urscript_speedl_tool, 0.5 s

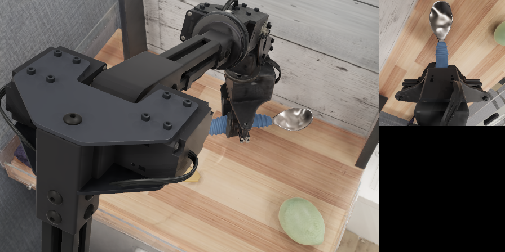R 53 546 375, -1 100 -3, 14 -2 -99, 23. Camera 606, 0 83 56, 100 0 0

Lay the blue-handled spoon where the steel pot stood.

speedl(in_tool([0.003, -0.010, 0.079, 0.01, 0.01, 0.01]), a=5)
rq_move(255)
